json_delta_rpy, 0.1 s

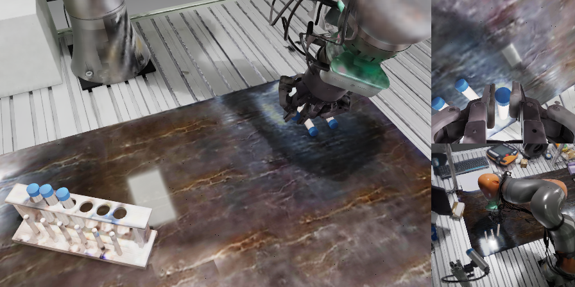R 441 274 81, -35 -11 -93, -51 -81 29, 19. Camera 866 -88 607, -60 27 -75, 41 91 0

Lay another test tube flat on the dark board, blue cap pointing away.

{"arm": {"position": {"x": -0.3, "y": 1.1, "z": -4.9}, "rotation": {"roll": 2.8, "pitch": 1.1, "yaw": 2.8}, "grip": 0.00}}
